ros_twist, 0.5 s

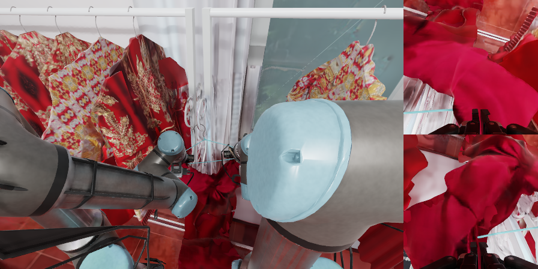R 477 -91 1218, 60 8 -80, -8 100 4, 6. L 459 158 1191, 50 8 -86, -9 100 4, 6. Camera -112 -1 1853, 75 7 -65, 6 -100 -4

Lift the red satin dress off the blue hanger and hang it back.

right_twist: {linear: {x: 0.000, y: 0.000, z: 0.000}, angular: {x: 0.00, y: 0.02, z: 0.00}}
right_gripper: {position: 0.026}
left_twist: {linear: {x: 0.000, y: 0.001, z: 0.000}, angular: {x: 0.00, y: 0.00, z: -0.01}}
left_gripper: {position: 0.026}
